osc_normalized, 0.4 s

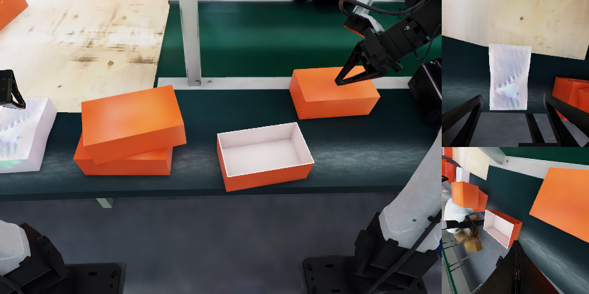R 334 -260 163, 1 63 -78, 38 -72 -58, 0. L 306 416 127, 29 -1 -96, 12 -99 4, 97. Camera -90 0 552, 57 -4 -82, -4 -100 2

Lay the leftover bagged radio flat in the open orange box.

[0.002, -0.063, -0.006, -0.005, 0.002, -0.023, 1.00, 0.019, 0.026, -0.022, 0.030, -0.005, -0.046, -1.00]
